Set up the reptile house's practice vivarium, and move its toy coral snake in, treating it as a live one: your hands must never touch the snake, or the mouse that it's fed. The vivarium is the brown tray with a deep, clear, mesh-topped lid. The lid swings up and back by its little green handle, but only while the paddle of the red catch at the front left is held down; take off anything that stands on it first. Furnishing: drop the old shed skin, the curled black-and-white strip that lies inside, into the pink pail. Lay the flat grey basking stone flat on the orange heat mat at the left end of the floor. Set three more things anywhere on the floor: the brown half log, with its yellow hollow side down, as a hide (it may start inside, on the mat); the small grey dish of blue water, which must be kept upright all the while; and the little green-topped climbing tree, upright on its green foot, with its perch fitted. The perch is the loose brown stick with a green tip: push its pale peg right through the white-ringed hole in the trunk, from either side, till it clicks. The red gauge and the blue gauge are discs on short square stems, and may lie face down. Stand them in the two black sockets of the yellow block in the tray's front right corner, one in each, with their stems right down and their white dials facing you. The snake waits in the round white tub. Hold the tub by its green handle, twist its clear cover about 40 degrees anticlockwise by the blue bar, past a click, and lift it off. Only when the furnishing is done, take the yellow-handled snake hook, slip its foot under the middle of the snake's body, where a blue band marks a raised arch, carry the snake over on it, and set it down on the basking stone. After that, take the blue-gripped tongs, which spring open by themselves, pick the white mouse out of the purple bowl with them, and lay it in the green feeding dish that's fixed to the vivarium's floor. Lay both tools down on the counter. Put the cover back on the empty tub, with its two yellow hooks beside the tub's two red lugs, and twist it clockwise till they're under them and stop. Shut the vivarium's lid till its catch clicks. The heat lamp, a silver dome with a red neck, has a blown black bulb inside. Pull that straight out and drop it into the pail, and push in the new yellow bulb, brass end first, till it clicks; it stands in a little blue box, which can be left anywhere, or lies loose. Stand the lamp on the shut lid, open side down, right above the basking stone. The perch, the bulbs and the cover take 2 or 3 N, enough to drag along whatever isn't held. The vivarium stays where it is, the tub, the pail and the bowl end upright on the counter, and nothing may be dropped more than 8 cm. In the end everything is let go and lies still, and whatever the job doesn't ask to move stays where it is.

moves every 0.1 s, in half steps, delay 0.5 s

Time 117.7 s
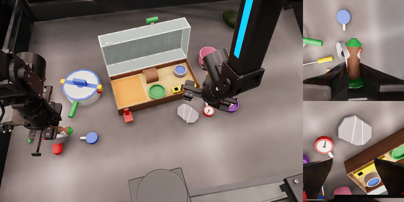C561 R538660337480594529405475517073 L436640303492600501502502400020

R498500493507462496500
R497498497516432486500
R496496499522412479500
R497496497525406476500
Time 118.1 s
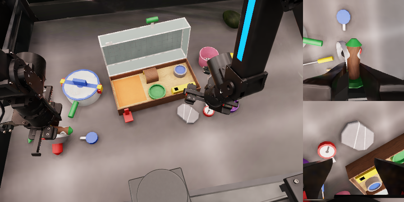C561 R539662335478594527405473515073 L436640303492600501502502400020

R497496497525406476500
R494496498525406476500
R494496500516438486500
R494496500507470496500
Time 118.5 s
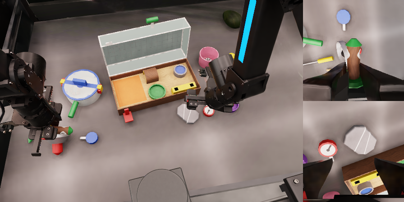C561 R539663334476593526403478489073 L436640303492600501502502400020

R494496498502490501500
R494496498
R494496498
R494496498
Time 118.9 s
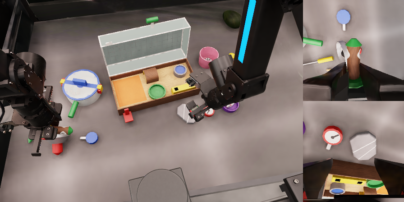C561 R539663333477594526421497439073 L436640303492600501502502400020

R494496498
R496496499
R498498499
R498498501
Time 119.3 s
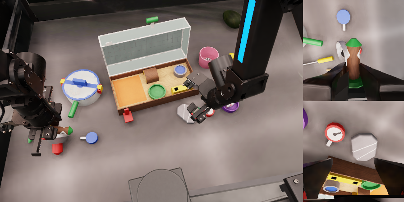C561 R539663334477594526426500433073 L436640303492600501502502400020

hold
hold
hold
hold
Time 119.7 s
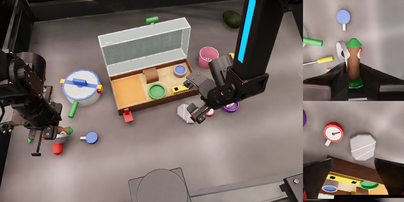C561 R539663333476594526426499432073 L436640303492600501502502400020

R478520498499498502500
R455540498
R462536494
R480534497
R488540507501502498500
R491540504
R496532501
